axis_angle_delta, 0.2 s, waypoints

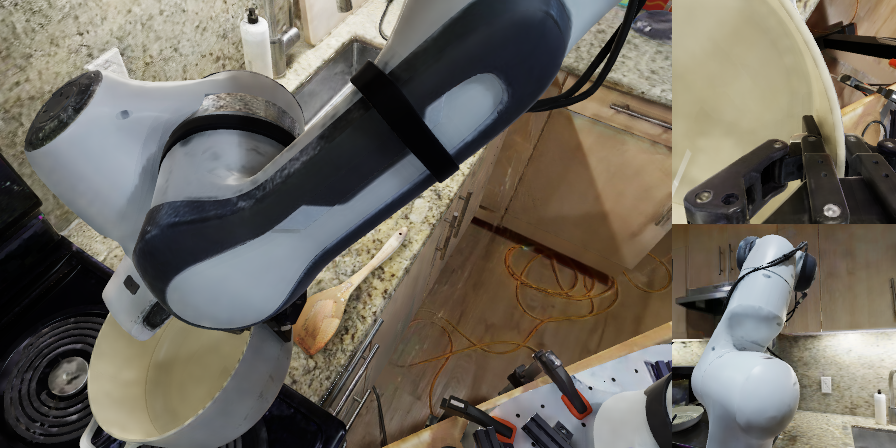R 271 396 405, -12 -29 -95, -33 -89 31, 7. Camera 22 424 939, 55 -22 -80, -38 -93 0

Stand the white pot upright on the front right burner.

position: -0.5 6.7 4.0; rotation: 0.61 -0.45 0.65 4.3; gripper: 0.0
